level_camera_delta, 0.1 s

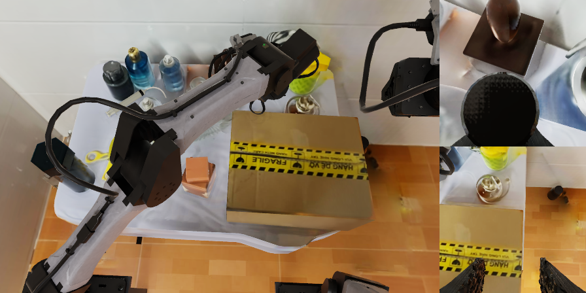R 258 371 258, 0 87 50, 100 2 -2, 44. L 47 593 452, -24 76 61, 93 -1 38, 17. Camera 678, -1 90 43, 100 1 0

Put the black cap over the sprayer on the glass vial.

R502500494499500499501 L500503504505498504486
